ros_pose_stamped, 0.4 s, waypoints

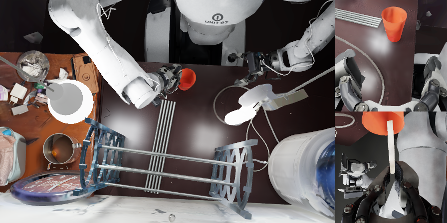R 247 -106 132, -46 54 -71, -74 -68 -3, 7. L 220 101 98, 17 -92 -36, -98 -18 0, 102. Camera 584 -132 1333, -15 -1 -99, -5 100 0
right_pose: {position: {x: 0.2470, y: -0.1057, z: 0.1321}, orientation: {x: -0.849, y: 0.366, z: 0.343, w: 0.168}}
right_gripper: {position: 0.0067}
left_pose: {position: {x: 0.2199, y: 0.1013, z: 0.0977}, orientation: {x: 0.634, y: -0.527, z: 0.434, w: 0.364}}
left_gripper: {position: 0.1024}

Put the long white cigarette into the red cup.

right_pose: {position: {x: 0.2337, y: -0.0580, z: 0.1272}, orientation: {x: -0.806, y: 0.372, z: 0.419, w: 0.193}}
right_gripper: {position: 0.0050}
left_pose: {position: {x: 0.2200, y: 0.1014, z: 0.0976}, orientation: {x: 0.634, y: -0.527, z: 0.433, w: 0.364}}
left_gripper: {position: 0.1029}
